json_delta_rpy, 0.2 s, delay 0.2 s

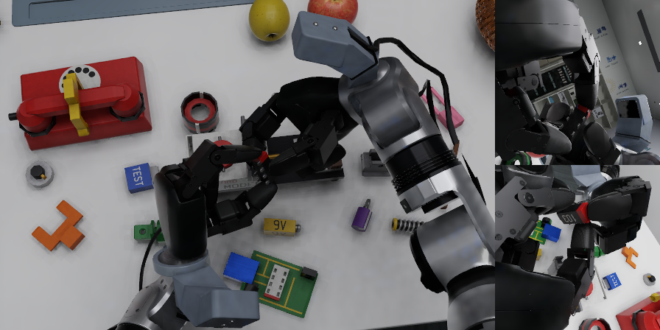R 269 -7 169, -81 59 1, 49 67 -56, 22, tips 5 70 126, 3 98 122, -41 42 60. L 264 -1 172, 45 -89 2, -52 -29 -80, 35, tips 4 -63 119, 0 -111 126, -40 -49 61. Camera 54 30 776, 34 -3 -94, -8 -100 0

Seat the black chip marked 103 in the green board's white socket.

{"right": {"grip": 0.00}, "left": {"grip": 0.24}}
